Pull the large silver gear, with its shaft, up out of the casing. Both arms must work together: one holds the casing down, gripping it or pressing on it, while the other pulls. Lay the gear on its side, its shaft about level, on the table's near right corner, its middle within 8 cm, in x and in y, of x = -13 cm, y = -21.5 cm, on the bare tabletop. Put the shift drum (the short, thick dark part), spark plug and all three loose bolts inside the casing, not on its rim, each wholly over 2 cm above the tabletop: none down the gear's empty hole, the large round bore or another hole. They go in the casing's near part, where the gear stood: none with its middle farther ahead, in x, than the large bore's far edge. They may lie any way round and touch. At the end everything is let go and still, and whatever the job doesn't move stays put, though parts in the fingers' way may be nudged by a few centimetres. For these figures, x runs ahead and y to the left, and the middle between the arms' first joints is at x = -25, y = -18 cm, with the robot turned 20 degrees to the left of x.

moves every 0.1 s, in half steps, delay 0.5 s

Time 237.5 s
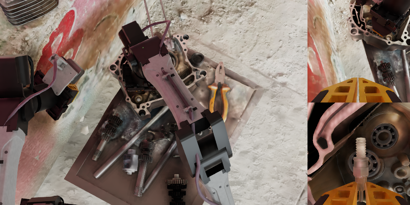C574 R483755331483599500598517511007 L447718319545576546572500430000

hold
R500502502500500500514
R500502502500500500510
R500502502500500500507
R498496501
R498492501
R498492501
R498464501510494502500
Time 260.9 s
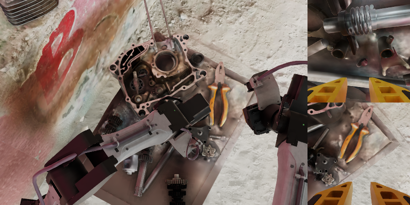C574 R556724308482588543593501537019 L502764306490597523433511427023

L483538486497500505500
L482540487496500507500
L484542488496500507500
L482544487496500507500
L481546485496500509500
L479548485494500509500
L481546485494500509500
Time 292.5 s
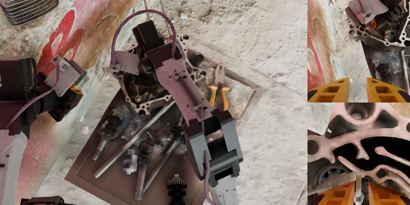C574 R484757342469593518513485598014 L449718318545576547572500431017

R493376513515552496500
R495368511519556496500
R500384502519558496500
R500400490517560496500
R502422476515560496507
R500432465515560496507
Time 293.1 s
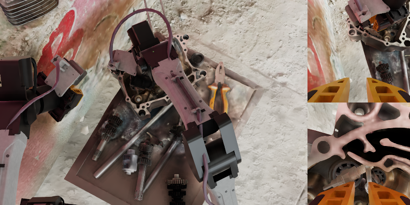C574 R484754339477596516529491595014 L449718318545576547572500431017

R502452449514560495509
R506476432510560492506
R510484451510548494500
R511490453510546494506
R516482477511534497506
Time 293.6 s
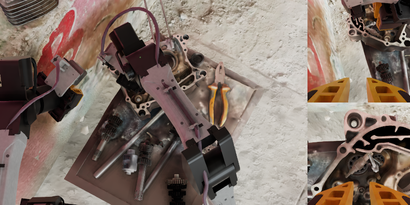C574 R482741334488596524556487582018 L449718318545576547572500431017

R512472493513524499500
R511466505512514501500
R512466509512510501500
R511466507513506499500
R511466507513504499500
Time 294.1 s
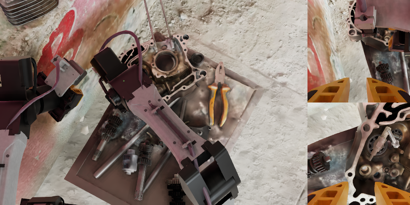C574 R480742321500597525575484564029 L449718318545576547572500431017

R509472506510504500500
R505484503506502499500
hold
R500504500
hold
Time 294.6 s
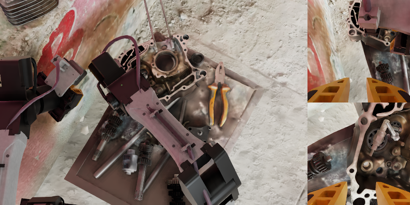C574 R481741320502596527580482558031 L449718318545576547572500431017

R498504500
R498504500
hold
hold
hold
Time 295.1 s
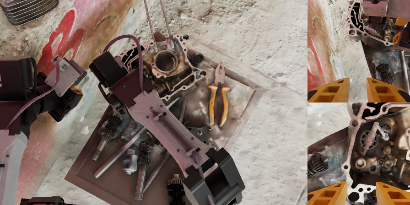C574 R482738321502595531581480556031 L449718318545576547572500431017

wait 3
R496500485498510500500 L474482498498488501500
R493496468497522497500 L450464494495474503500
R495496468497524497500 L450458496497474503500
R494504457500532498507 L441436504502468507500
R494512447502538499507 L435432498501464506500
R499516446500536498500 L442440502502468507500
R500514440500538498506 L440442500502468507500
R502512441504542499506 L439442497499466506500
R502510443504538499500 L441442498499468506500
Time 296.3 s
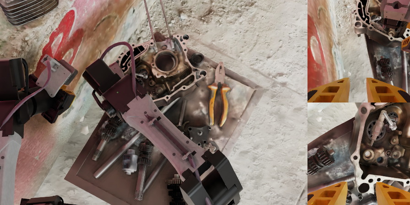C574 R480739315506596528584480551032 L443716316540579547579497438017

R499512438504540501506 L438442501499466506500
R500514434502542500506 L435448498495466505500
R501512438502540500500 L436454499495468505500
R499514438504540501506 L458468502499478504500
R500516442502538500506 L476480505501488502500
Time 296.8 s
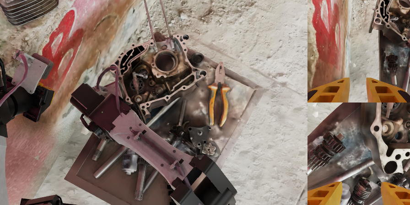C574 R478745303515596524591478534043 L432707314527581552590498456017

R501514447502536500500 L489488503500494502500
R500508459501530502500 L491488504
R502510466500528502500 L493490504
R502508467498524501500 L493490502
R503508472498522500500 L493492502
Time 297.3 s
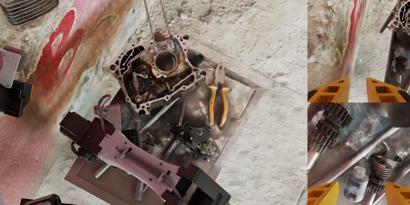C574 R476751289521596521596476515052 L422699313516583553596499473017

R502508474498518500500 L496494501
R504510476496516499500
R503510478497514497500
R503510478497514497500
R505512479497512497500
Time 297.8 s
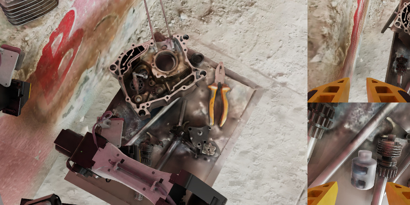C574 R475754281523596518597477500053 L421698314514583553597500474017

R506514483495510497500
R507510489495508497500
R506508493497506497500
R506508493497504495500
R505508495497502495500
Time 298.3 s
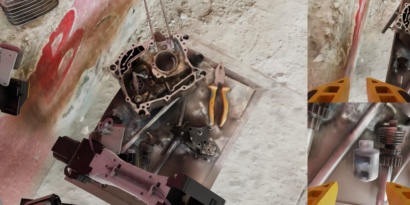C574 R475754277523596517597478492053 L421698314514583554597500475017

R505508495497502495500
R505508497
R503508497
R502506499
hold
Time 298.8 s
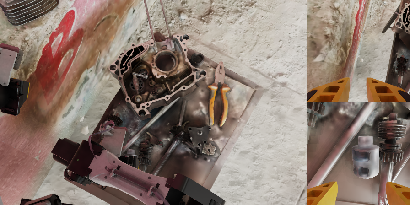C574 R475755276524596515597478489053 L421698314514583554597500475017

hold
hold
hold
R502504492
R504510484
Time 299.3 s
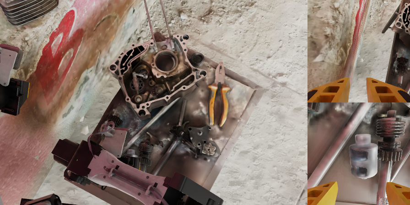C574 R475756276526596514596476488053 L421698314514583554597500475017

R507522487
R507526496
R507530504
R509532506
R511528507
R508524508
R508522510
R508522510
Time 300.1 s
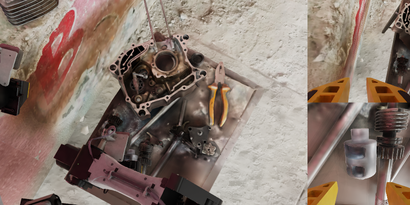C574 R477760273527595513596474489053 L421698314514583554597500475017

R510520511
R510520511
R511520513
R509516513
R509510513
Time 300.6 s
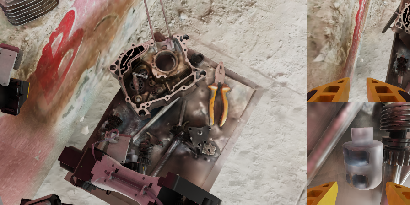C574 R478765273526595514596475489053 L421698314514583554597500475017

R509506513
R509506513
R509506513
R510506511500498500460
R510506509499498498460
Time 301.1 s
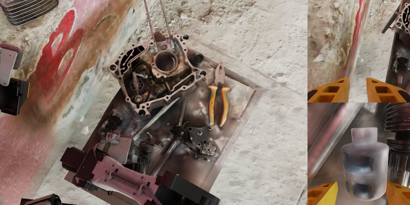C574 R478767273526596514596475488053 L421698314514583554597500475017

R503502505500498500462
R503502505500500500462
R503502505500500500462
R503502505
R503502505
R503502505
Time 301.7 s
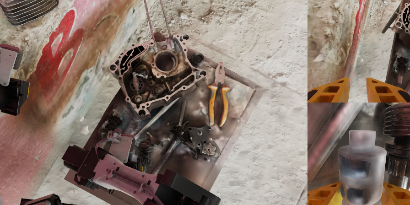C574 R479768274526596514596475489039 L421698314514583554597500475017

R503502505
R503502503
R503502503
R503502503
R503502503
R500466508506498508490
R499430514513496514490
R497388520517494523490
R489348526523490532490
R494334548524486535490
R496338567524482535490
R500370586520480529490
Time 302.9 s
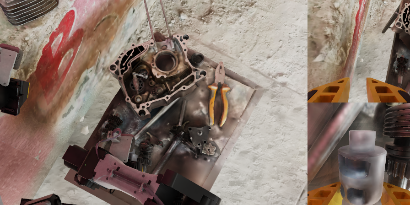C574 R479768274526596514596475490039 L421698314514583554597500475017

R498392592517476525490
R501406591514474520490
R493420562512478517490
R490426566512478517490
R493434572509478514490
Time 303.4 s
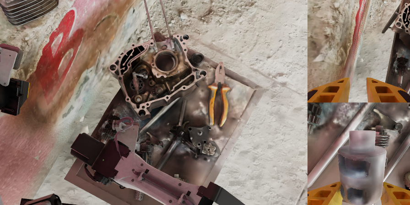C574 R481749280512597520599489494039 L421698314514583554597500475017

R496434592510478517490
R495444573509482513490
R494454568508480510490
R490454576505478512490
R493452587505478512490
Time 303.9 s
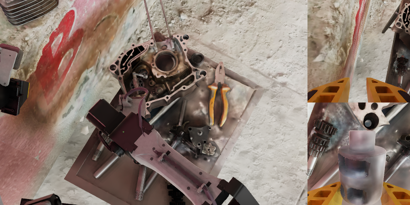C574 R485741294504598522600495504039 L421698314514583554597500475017

R499464590502478511490
R497476588500476508490
R492478566500480508490
R492494551496482507490
R490500543492482506490
